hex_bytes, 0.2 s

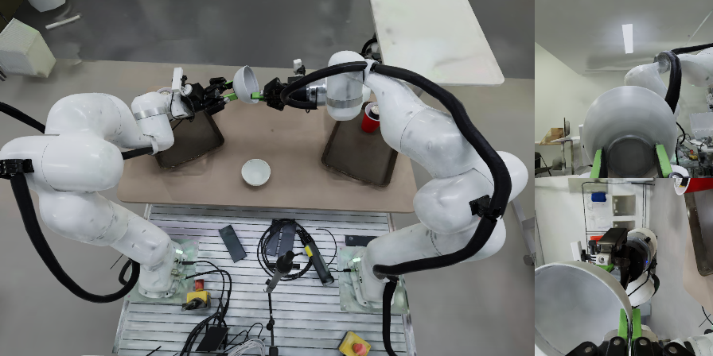R -23 724 645, -98 18 5, 18 98 -1, 4. L -92 697 647, 91 -42 -3, -4 -1 -100, 45. Camera 1062, 2 90 44, 100 -2 0

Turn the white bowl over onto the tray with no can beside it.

7FF8158679248077FFFFB8368017DE8066E17F5F19
